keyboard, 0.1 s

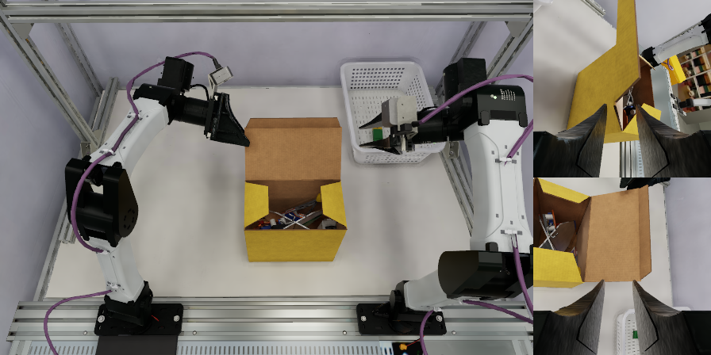R 186 583 441, -90 39 18, -2 -46 89, 30. L -52 676 508, 98 16 -14, 2 -73 -69, 31. Camera 954, -1 86 51, 100 1 0

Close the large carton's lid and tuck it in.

-
